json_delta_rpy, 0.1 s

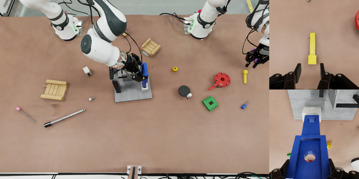R 470 69 240, -7 63 -78, -99 -13 -2, 77. L 342 800 63, 41 -8 -91, -20 -98 0, 44. Camera 827 30 932, -34 -2 -94, 0 100 -2

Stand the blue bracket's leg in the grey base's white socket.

{"right": {"grip": 0.42}, "left": {"grip": 0.49}}
